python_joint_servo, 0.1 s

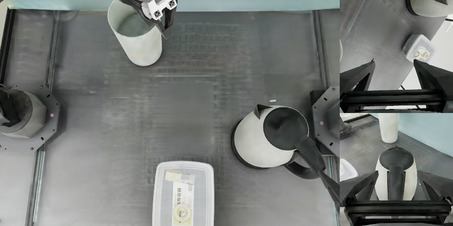R joints 82 -10 35 -57 115 127, -134 -293 281, 69 67 -27, 70 -71 2, 63. L joints 29 11 -23 -27 95 -14, 124 51 327, -35 -31 -88, -69 -55 47, 64. Camera -167 -3 804, 23 5 -97, 2 -100 -5
right.servo_j([1.433, -0.173, 0.607, -0.994, 2.016, 2.218])
right.gripper.move(0.063)
left.servo_j([0.510, 0.186, -0.397, -0.479, 1.660, -0.247])
left.gripper.move(0.064)

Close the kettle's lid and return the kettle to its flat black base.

finish()
